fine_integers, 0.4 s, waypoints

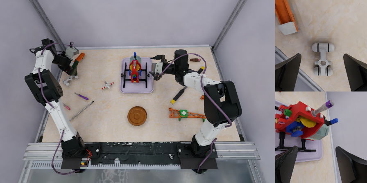R 440 -77 175, 36 90 -24, 68 -7 73, 78. L 496 442 74, 40 -29 -87, -64 -77 -4, 85. Camera -114 -18 855, 49 2 -87, 0 -100 -2
44041,-7723,17533,-12104,-19808,-17858,7754,49577,44170,7397,27351,-9997,7362,8549

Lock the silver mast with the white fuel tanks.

44018,-7705,17512,-12108,-19800,-17850,7756,48984,44018,6066,27094,-9900,7104,8598
